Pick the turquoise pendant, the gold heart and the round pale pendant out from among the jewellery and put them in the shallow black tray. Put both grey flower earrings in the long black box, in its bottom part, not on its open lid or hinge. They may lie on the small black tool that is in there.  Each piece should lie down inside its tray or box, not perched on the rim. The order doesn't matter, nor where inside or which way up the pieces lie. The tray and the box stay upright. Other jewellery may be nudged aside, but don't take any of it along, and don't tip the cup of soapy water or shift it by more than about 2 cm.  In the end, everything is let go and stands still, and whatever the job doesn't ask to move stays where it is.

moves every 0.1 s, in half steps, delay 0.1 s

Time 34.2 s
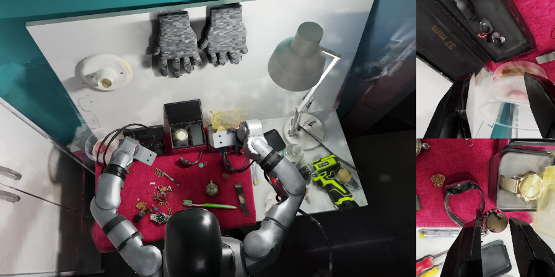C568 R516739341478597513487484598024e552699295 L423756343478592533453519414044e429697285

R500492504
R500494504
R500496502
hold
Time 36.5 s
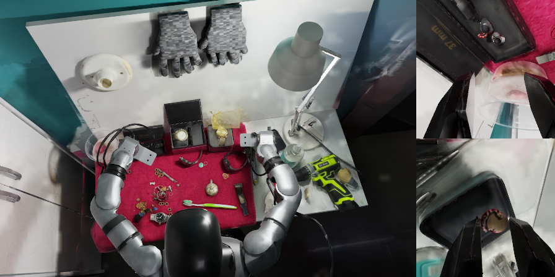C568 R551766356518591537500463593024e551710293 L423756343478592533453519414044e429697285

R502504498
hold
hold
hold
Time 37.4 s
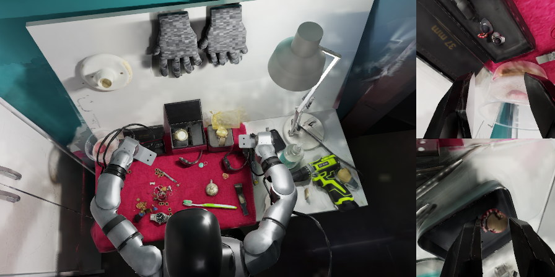C568 R550771357518591536499463593024e548712294 L423756343478592533453519414044e429697285

R508506503
hold
R502502500500500500514
R502500500500500500509
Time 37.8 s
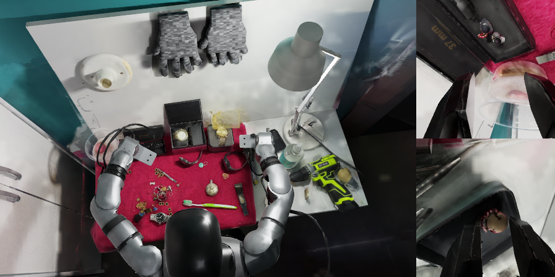C568 R551772358518591537499463593027e547713295 L423756343478592533453519414044e429697285

R502498500500500500505
hold
R502484498
R502472498
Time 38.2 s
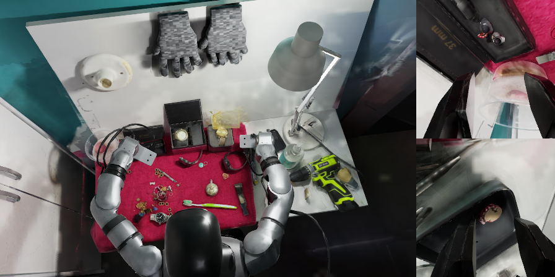C568 R552771357519591537499463593033e548712294 L423756343478592533453519414044e429697285

R480452484494488497500
R455438471490472497500
R442426461486462497500
R436428457484458496500
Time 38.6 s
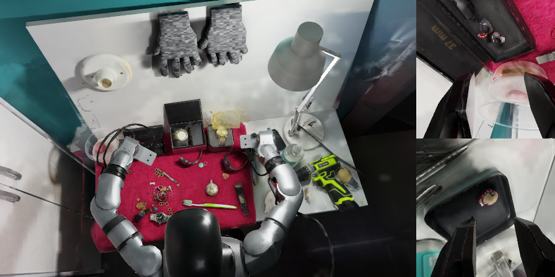C568 R549761353517592534488468594033e553706293 L423756343478592533453519414044e429697285

R436430457484458496500
R438428455484458496500
R438428455484458496500
R440428455484458496500
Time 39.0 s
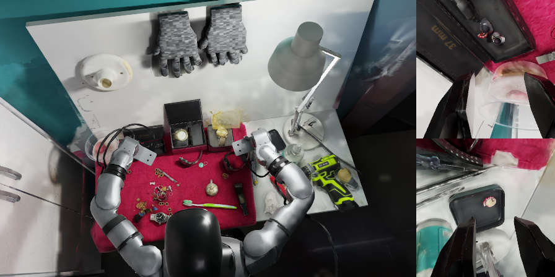C568 R539749346513595529465477591033e557698291 L423756343478592533453519414044e429697285

R441430453484460498504
R441428453484460498500
R459450469490474501500
R477474485496486502500
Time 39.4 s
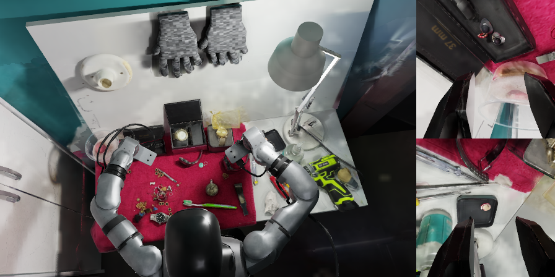C568 R530738339510597524445486582036e558693290 L423756343478592533453519414044e429697285

R490492497
R492492499
R492492501
R492492501
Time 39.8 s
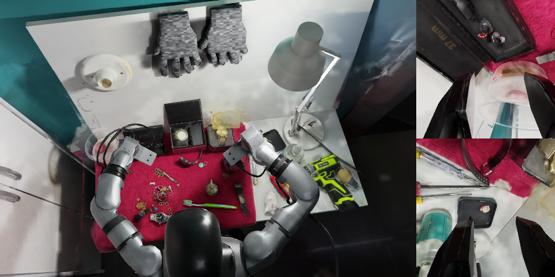C568 R530738338510597523444486581036e558692290 L423756343478592533453519414044e429697285

R494494501
R496496500
hold
hold
